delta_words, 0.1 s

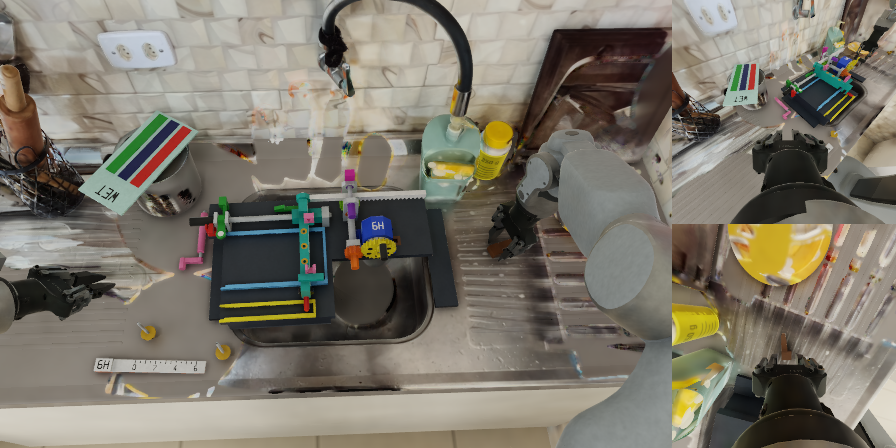R 322 938 457, -10 99 -2, 35 2 -94, 40. L -376 790 326, 37 79 49, 80 0 -60, 22. Camera 952, 0 88 48, 100 0 0

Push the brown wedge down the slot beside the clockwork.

R close 6 L right 0 tipaway 0
